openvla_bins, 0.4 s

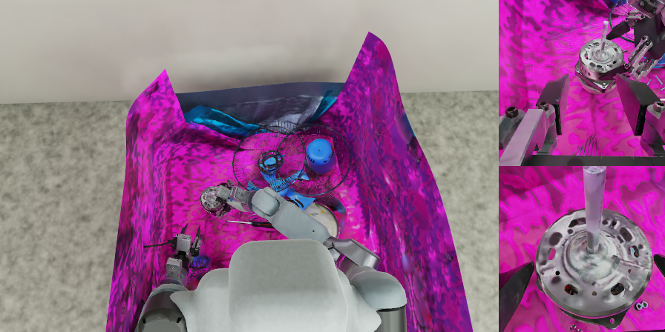R -142 125 1541, -67 1 75, 32 -90 30, 101. L -194 210 1371, 14 -61 78, 98 17 -5, 40. Camera 1583, 0 -31 -95

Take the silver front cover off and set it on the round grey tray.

127 128 127 130 127 127 129 128 128 128 128 128 128 101
